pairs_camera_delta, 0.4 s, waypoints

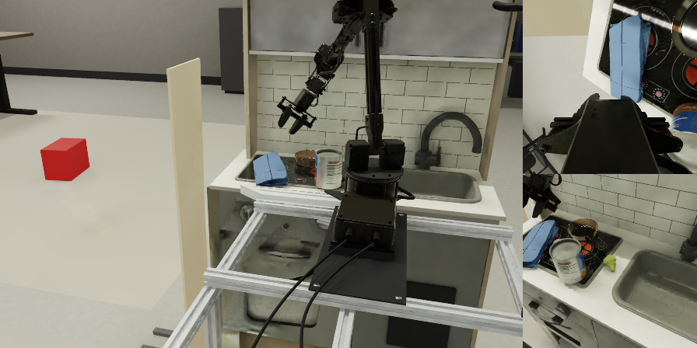R 63 -115 1162, -56 80 22, 83 51 25, 26. Camera 451, 0 -93 -37

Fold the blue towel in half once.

position x=-2 y=-5 z=+3 rotation rx=+1.6 ry=+0.0 rz=-0.1 grip=+1
